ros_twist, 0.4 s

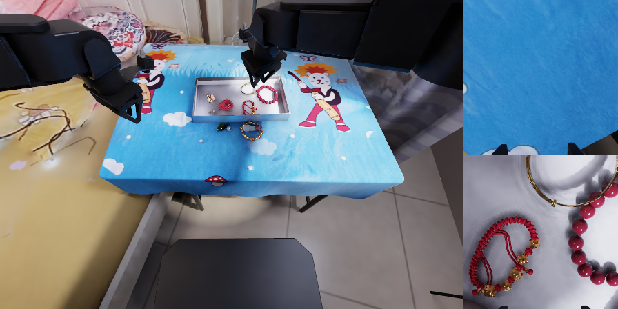R 679 -57 98, 11 3 -99, 50 -86 3, 32. L 523 262 123, 1 0 -100, -57 -82 0, 29. Base. Camera 217 26 469, 50 -1 -87, -1 -100 0

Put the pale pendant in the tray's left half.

right_twist: {linear: {x: -0.075, y: 0.016, z: 0.003}, angular: {x: -0.10, y: -0.03, z: 0.74}}
right_gripper: {position: 0.033}
left_twist: {linear: {x: 0.000, y: 0.000, z: 0.000}, angular: {x: 0.00, y: 0.00, z: 0.00}}
left_gripper: {position: 0.030}
cmd_vel: {linear: {x: 0.000, y: 0.000}, angular: {z: 0.000}}
